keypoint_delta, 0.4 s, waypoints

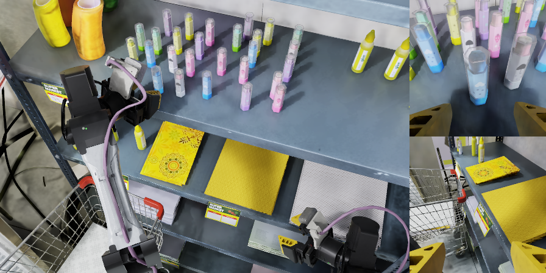R 205 933 377, -73 35 59, 63 0 77, 55. L -133 685 609, 55 35 76, 81 -1 -58, 52. Camera 1124, 0 82 57, 100 0 0

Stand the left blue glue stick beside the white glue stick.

R500500500497500496503500504 L520509541500501503490503504
